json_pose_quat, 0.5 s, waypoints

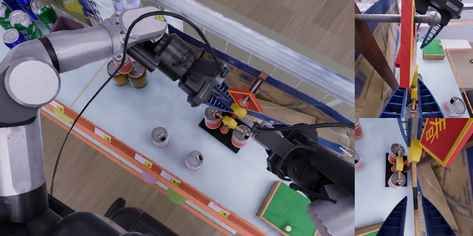R 445 -117 230, 43 40 -81, 90 -9 43, 27. L 459 4 227, -1 -90 -45, -100 1 0, 17. Camera 201 4 843, 25 15 -96, 52 -85 0
{"right": {"position": [0.445, -0.117, 0.230], "rotation": [0.014, 0.672, 0.674, 0.307], "gripper": 0.027}, "left": {"position": [0.459, 0.004, 0.227], "rotation": [0.373, 0.598, -0.604, 0.371], "gripper": 0.017}}

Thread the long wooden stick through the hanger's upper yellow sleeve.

{"right": {"position": [0.444, -0.134, 0.228], "rotation": [0.008, 0.659, 0.673, 0.334], "gripper": 0.028}, "left": {"rotation": [0.374, 0.598, -0.604, 0.370], "gripper": 0.009}}
